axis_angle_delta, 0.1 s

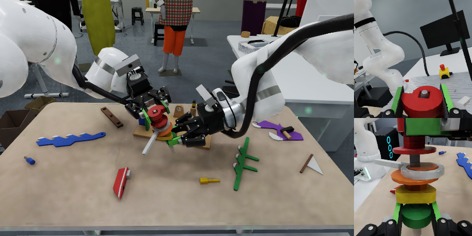R 368 8 145, -25 94 -24, 96 27 2, 40. L 356 43 243, -91 -40 6, -40 87 -29, 52. Camera -75 5 557, 79 -3 -61, -2 -100 2

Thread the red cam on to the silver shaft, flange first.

right position: 0.0 0.0 0.3; rotation: 0.94 0.18 -0.28 0.2; gripper: 0.0
left position: 0.0 0.0 -0.1; rotation: 0.65 -0.61 0.46 0.5; gripper: 1.2
